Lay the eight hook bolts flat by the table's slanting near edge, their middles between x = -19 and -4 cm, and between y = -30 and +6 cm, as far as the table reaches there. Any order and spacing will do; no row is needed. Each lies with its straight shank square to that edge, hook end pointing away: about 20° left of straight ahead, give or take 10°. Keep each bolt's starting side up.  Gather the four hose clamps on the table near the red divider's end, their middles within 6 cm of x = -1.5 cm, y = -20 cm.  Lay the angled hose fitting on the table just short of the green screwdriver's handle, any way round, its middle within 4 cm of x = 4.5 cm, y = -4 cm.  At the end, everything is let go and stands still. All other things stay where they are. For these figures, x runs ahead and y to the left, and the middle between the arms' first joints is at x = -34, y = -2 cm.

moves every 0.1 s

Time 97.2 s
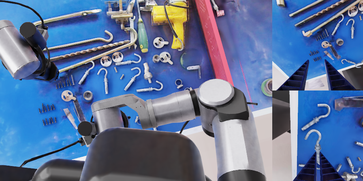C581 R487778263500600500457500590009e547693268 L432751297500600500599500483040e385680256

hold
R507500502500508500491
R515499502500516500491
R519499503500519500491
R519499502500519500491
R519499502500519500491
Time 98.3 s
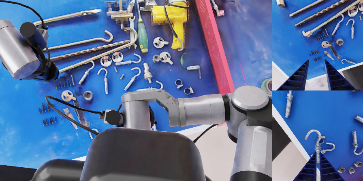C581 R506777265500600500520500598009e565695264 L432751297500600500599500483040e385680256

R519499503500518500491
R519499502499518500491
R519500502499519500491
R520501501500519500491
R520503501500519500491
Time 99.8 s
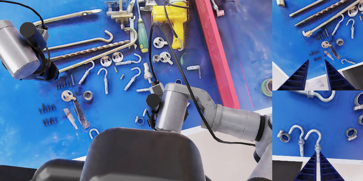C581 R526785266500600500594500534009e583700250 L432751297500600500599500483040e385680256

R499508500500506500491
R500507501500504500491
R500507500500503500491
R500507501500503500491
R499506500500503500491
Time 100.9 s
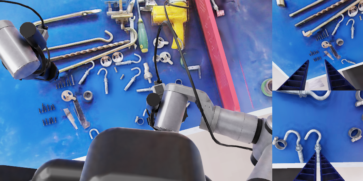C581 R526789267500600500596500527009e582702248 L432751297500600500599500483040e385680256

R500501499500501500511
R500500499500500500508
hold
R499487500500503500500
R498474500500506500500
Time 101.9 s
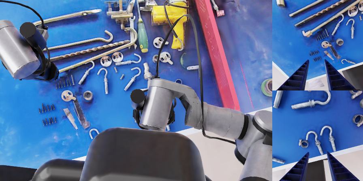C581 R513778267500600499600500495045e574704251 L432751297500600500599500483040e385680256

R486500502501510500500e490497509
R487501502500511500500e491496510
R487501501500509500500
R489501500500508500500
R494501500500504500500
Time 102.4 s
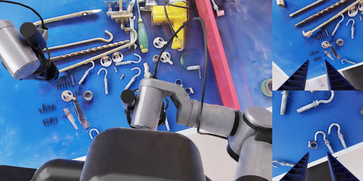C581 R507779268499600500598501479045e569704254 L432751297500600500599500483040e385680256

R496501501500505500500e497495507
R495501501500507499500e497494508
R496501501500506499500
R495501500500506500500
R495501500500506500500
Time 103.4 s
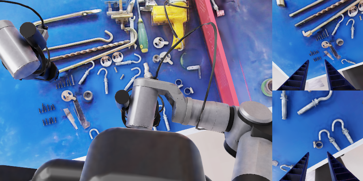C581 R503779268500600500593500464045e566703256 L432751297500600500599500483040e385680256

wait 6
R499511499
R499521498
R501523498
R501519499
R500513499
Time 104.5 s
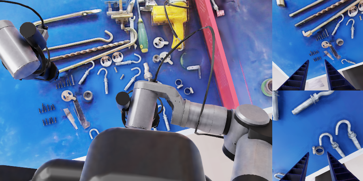C581 R503787268499600500593501464045e565705254 L432751297500600500599500483040e385680256

R501509499
R500505500500499500460
R500503500500499499460
R500501500500500500468
R501501500500500500472
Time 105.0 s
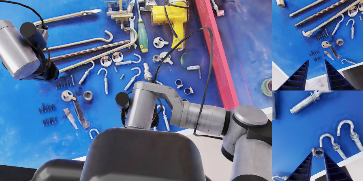C581 R503789268499600500594500465028e565705254 L432751297500600500599500483040e385680256

R501493500500500500472
R501485500500500499472
R499474501
R499467502
R499478502
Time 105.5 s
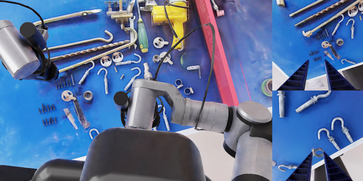C581 R503779267500600500594500465028e566703256 L432751297500600500599500483040e385680256

R499493502
hold
hold
R510499509
R520499516
R524498522
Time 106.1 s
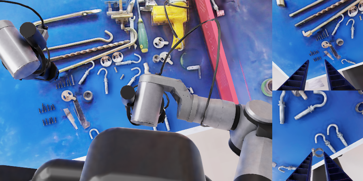C581 R508778271500600500594500465028e570701257 L432751297500600500599500483040e385680256

R524498522
R525498523
R525498523
R525498523
R525499523
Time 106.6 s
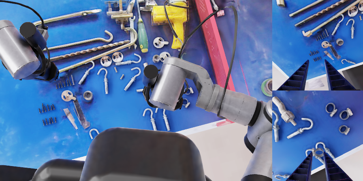C581 R521777281500600500594500465028e579696257 L432751297500600500599500483040e385680256

R525502522
R525504522
R515503514
R511508511
R510512510
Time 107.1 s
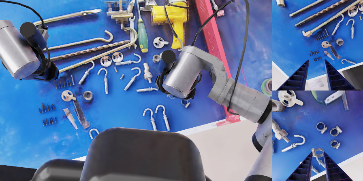C581 R531780289500600500594500465028e582694257 L432751297500600500599500483040e385680256

R512513509
R507508505
R503509501
R501511500
R501511499
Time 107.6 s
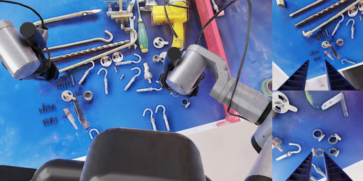C581 R533785291500600500593500464028e582695256 L432751297500600500599500483040e385680256

R501509500
R501508500
R501507500
R500507500
R500507499
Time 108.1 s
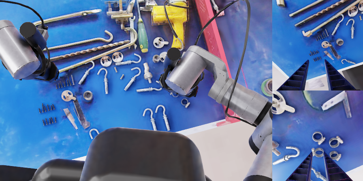C581 R533788291500600500593500464028e581696256 L432751297500600500599500483040e385680256

R501506499
R501504499
R500502500
hold
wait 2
R500501500500500500514
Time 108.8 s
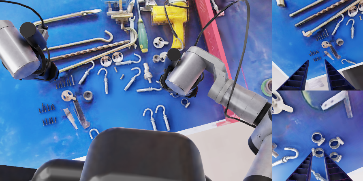C581 R533789291500600500593500464029e581696255 L432751297500600500599500483040e385680256

R500501500500500500511
R500500500500500500509
hold
R500488500500502500500
R499477500500505500500
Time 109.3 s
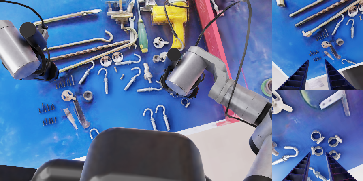C581 R534786291500600499592499462038e581696256 L432751297500600500599500483040e385680256

R490474503500511501488
R481477503500516501488
R474485503500517500492
R471491504501517500500
R473496504501517500500
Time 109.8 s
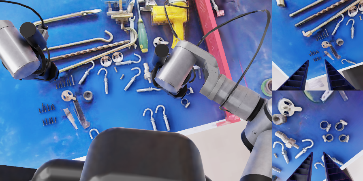C581 R523779292500600500577500437026e576696258 L432751297500600500599500483040e385680256

R476498504500517500500
R480499504500517500500
R483500504500517500500
R491500502500510500500
R492500501500511500500
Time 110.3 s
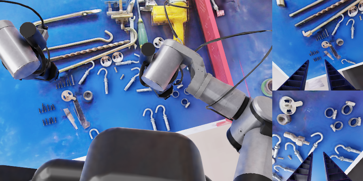C581 R514779294500600500558500418026e569699259 L432751297500600500599500483040e385680256

R492501501500515500500
R493500500500510500500
R495500501500511500500
R494500501500513500500
R495501500500510500500
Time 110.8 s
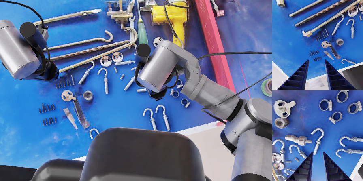C581 R511779294500600500539500408026e566701258 L432751297500600500599500483040e385680256

R496500500500512500500
R495500501499515500500
R496500500499510500500
R497500500500512500500
R497500501500517500500
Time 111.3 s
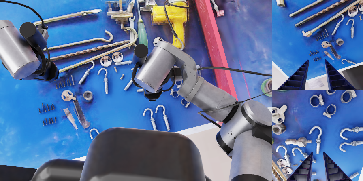C581 R509779295500600500515500401026e564703257 L432751297500600500599500483040e385680256

R496499500500510500500
hold
hold
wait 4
R501510499
R502520498
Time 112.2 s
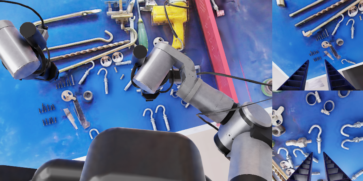C581 R508781295500600500510500400026e563704256 L432751297500600500599500483040e385680256

R503523497
R502520498
R501514499
R501510498
R500505499500499500473
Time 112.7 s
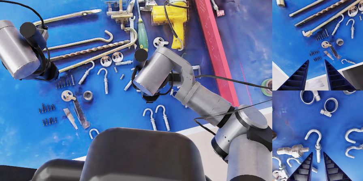C581 R508789294500600500510500400020e562706255 L432751297500600500599500483040e385680256

R501503499500499500473
R501502500500500500486
R501501500500500500491
R501494499500500500491
R501486499500500500491
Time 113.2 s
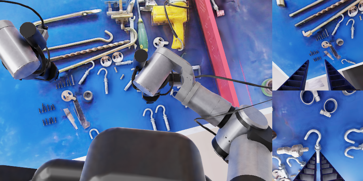C581 R509787294500600500510500401009e563705255 L432751297500600500599500483040e385680256

R500474500e508491508
R499466502e509488511
R500478502
R499493501
hold
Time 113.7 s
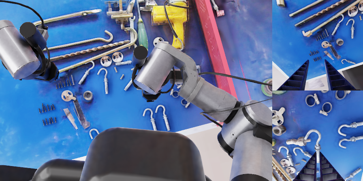C581 R508778294500600500510500401009e566702257 L432751297500600500599500483040e385680256

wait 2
R506500495500492500491
R511500491500484500491
R514500488500481500491
R514499487500481500491
R515499487500482500491
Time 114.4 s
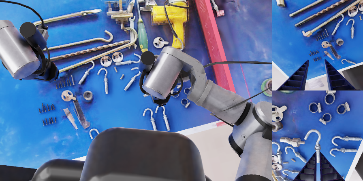C581 R515777289500600500538500408009e572701256 L432751297500600500599500483040e385680256

R514499487499482500491
R515500486499481500491
R515500487500481500491
R515499486500481500491
R514499486500481501491
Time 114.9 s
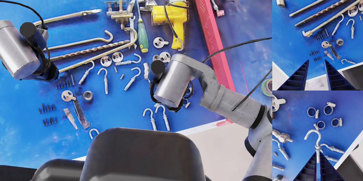C581 R522777283500600500567500426009e580698254 L432751297500600500599500483040e385680256

R514500486500481501491
R514500486500482500491
R514501486500482500491
R515502486500481500491
R515503486499481500491
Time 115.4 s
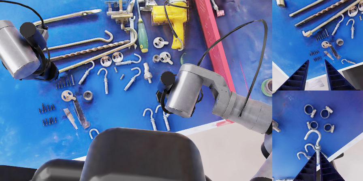C581 R530777276500600500588500453009e588694252 L432751297500600500599500483040e385680256

R513504486499481500491
R512506488500482500491
R511507489500482500491
R509509491500481500491
R507509493500481500491
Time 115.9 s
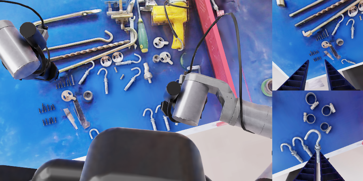C581 R535780271500600500599500486009e592692250 L432751297500600500599500483040e385680256

R505509496500481500491
R504509498500482500491e499503497
R504509499500482500491e498504497
R502509498500482500491
R501509499500488500491
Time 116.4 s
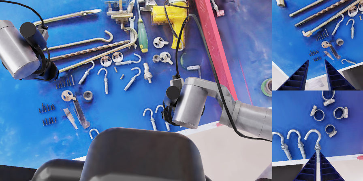C581 R536785269500600499598500519009e591693250 L432751297500600500599500483040e385680256

R500508500500495500491
R500507501500497500491
R500506500500497500491
R500506500500497500491
R500507500501497500491
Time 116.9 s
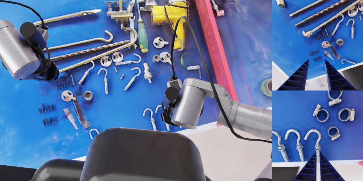C581 R536788270500600500597500524009e590693250 L432751297500600500599500483040e385680256

R500506500
R500503499
hold
hold
hold
R500501500500499500514 L505505502500502500486
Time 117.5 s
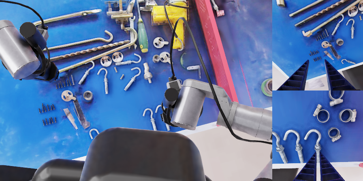C581 R536789270500600500597500525010e590694250 L432751297500600500598500482037e385680257

R500501500500499500511 L510509504500504500486
R500500500500500500508 L513510505500505500492
L512510505500505500500e507497512
R500487500 L512511505500505500500e506495512
R500475500 L510511505500505500500
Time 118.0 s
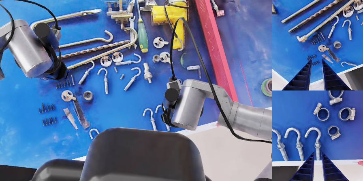C581 R537786269500600500597500526019e591692250 L438756299500600500597500474027e389681261

R499468502500502500520 L512511505500506500500
R499467502500503500520 L512511505500505500500
R500466503501502500512 L512512505500505500500
R501465502501502500500 L511513505500505500500
R504466503500503501500 L512513505500505500500e510501510
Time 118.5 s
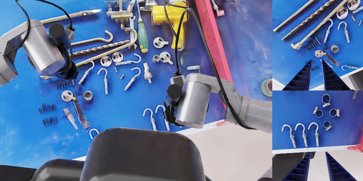C581 R537769269500600499598500521038e595685252 L444763302500600500594500465027e395685264

R508467505e511486498 L511513505500505500500e510500510
R515471507501503500500e514484496 L511513505499506500500
R518474506501503500500 L511513505499506500500
R523478508501503500500 L510513505500505500500
R526481509501503500500 L509514504501505500500
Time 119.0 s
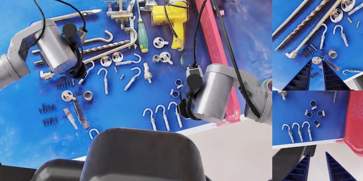C581 R546756272500600500599500516038e602676249 L449769304500600500590500456027e400687268

R528486510500503500500 L509514504500505500500
R529489509500503500500 L510514504500505500500
R529492509500503500500 L509513504500504500500
R524494508500503500500 L507512502500504500500
R519495507 L505509503500503500500
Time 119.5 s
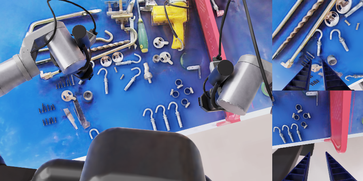C581 R560751276500600499599500512038e609667243 L453776305500600500586500449027e405690269

R511497503 L503505501
R509498503 L503504502500502500500
R509498503500501500500 L503505502
R510497503 L503505501500502500500
R508498502 L502504501
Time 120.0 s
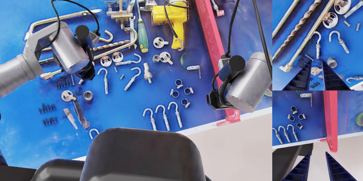C581 R565750277500600500599500511038e611665240 L454778306500600500585500447027e407691270

R507498502500502500500 L502503501
R506498502 L502502501500501500500
R506498502 L503503501
R506499502 L503503501501502500500
R505499502 L502502501
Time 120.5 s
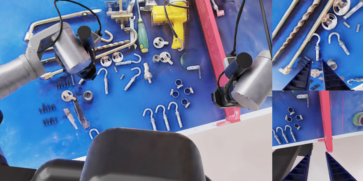C581 R568750278500600500600500510038e612663239 L455779306500600500584500446027e408692270

R503499501
hold
hold
hold
L500511499
L500522499
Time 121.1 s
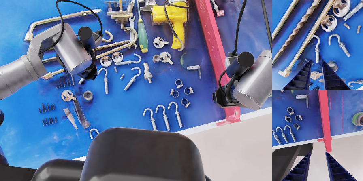C581 R568749278500600500600500509038e612663239 L456782307500600501583500445027e408693270

L499524496
L499519497
L499513499
L499509499
L499505499499500501473
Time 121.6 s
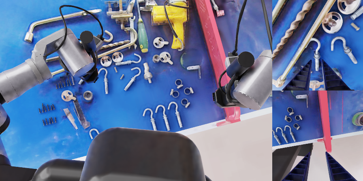C581 R568749278500600500600500509038e612663239 L455789306500600500583500445020e411696269

L500503498499500500473
L500500500500500500487
L500500500500500500492
L500492500500500500492
L499484500500500500492
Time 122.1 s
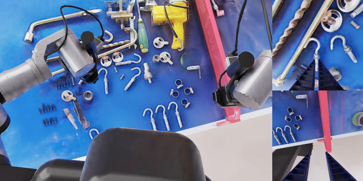C581 R568749278500600500600500509038e612663239 L455788306500600500583500444009e411695269

L500473501
L501466501
L502477502
L501492502
hold
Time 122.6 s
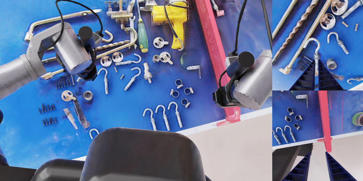C581 R568749278500600500600500509038e612663239 L456779306500600500583500444009e408692270

hold
L506499489500494500492
L512498479500489500492
L516499472499489500492
L518498471499489499492
L518498471500489499492
